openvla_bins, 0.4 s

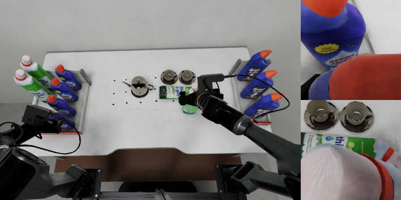R 185 -27 742, -2 -28 96, 100 -8 -1, 99. L -403 76 769, 25 -25 94, 95 27 -18, 66. Camera 862, -3 -41 -91

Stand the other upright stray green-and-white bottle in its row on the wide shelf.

128 128 128 128 128 128 255 128 128 128 129 128 128 238
